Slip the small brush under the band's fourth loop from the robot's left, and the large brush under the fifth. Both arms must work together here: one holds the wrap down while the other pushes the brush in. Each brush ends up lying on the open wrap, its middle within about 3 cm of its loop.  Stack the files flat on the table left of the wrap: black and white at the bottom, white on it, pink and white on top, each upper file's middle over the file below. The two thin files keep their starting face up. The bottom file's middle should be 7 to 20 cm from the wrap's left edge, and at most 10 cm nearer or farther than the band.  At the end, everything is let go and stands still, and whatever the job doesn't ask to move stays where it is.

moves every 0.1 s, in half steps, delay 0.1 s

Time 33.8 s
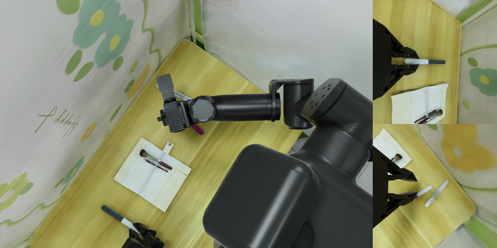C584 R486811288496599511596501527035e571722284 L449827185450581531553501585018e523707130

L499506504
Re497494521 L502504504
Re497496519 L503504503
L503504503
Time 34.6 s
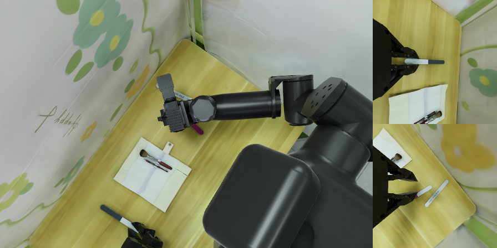C584 R486811288496599511596501527035e571722286 L448827186449580531553500585018e522708131

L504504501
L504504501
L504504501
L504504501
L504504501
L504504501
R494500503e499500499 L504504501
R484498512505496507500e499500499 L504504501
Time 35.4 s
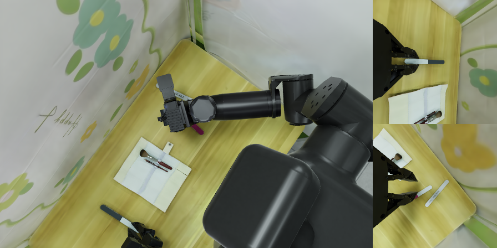C584 R486811288496599511596501527035e571722286 L448827186449580531553500585018e522708131

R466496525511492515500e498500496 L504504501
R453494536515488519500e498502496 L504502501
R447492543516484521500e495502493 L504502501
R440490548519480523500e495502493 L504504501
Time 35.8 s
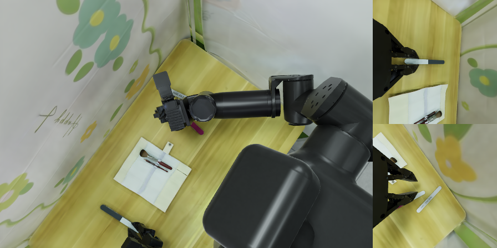C584 R476809295481596520593510537035e571722285 L448827186449580531553500585018e522708131

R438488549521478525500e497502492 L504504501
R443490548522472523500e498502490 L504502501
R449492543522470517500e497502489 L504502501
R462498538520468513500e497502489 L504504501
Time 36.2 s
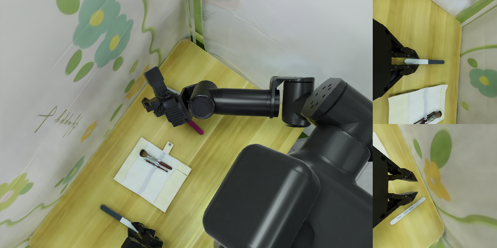C584 R463807306460587530580517557035e570722284 L448827186449580531552500585018e522708131

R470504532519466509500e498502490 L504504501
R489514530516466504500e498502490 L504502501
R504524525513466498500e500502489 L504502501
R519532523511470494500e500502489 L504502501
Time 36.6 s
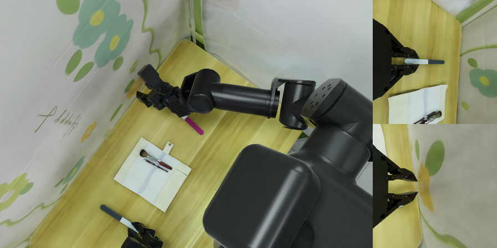C584 R459807311449581529564513576035e569722283 L448827186449580531552500585018e522708131

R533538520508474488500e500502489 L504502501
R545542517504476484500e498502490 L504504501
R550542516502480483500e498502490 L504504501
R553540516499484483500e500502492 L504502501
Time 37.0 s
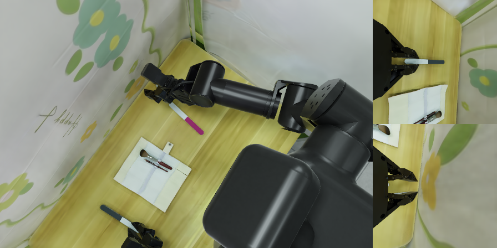C584 R466815317451584522546503589035e569723281 L448827186449580531552500585018e522708131

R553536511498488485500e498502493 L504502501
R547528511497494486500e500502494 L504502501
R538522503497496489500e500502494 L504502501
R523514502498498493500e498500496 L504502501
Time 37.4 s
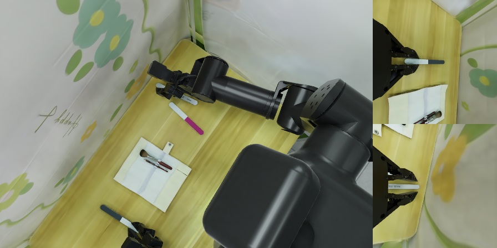C584 R474820319457589518540500592035e569723280 L448827186449580531552500585018e522708131

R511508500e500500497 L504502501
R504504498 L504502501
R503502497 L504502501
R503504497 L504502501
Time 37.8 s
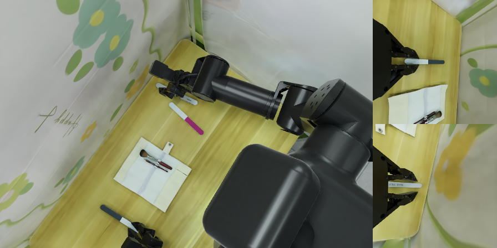C584 R476821319459589517539500592035e569723280 L448827186449580531552500585018e522708131

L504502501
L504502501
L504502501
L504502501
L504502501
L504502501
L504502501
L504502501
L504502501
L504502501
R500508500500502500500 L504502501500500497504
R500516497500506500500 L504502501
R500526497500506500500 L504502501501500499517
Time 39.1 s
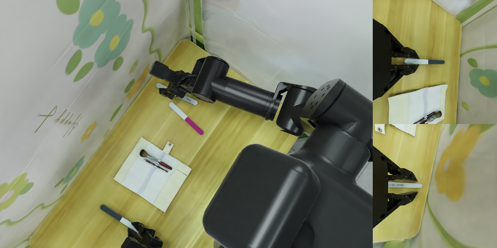C584 R477824318460590518541500591035e569723280 L448827186449580531552500585018e522708131

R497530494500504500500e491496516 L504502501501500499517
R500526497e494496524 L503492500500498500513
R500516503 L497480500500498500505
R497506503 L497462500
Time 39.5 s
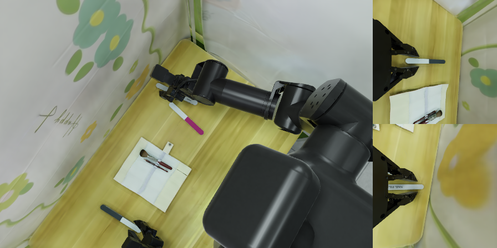C584 R477829317460590519543500590035e567723281 L450826186450581531552499585033e523706129

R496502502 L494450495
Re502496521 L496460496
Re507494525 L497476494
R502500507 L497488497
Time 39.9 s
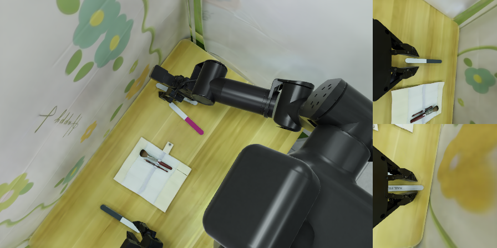C584 R476829317460590519543501590035e567722283 L450820186450581531552499585034e524703126

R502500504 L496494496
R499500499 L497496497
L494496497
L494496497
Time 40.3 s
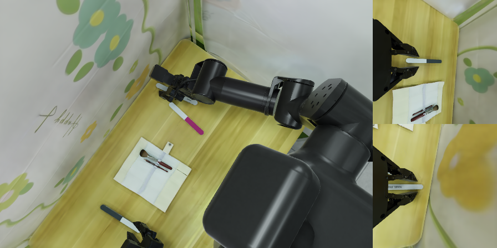C584 R476829317460590519543500590035e567722284 L450819186450581531552499585034e524703126

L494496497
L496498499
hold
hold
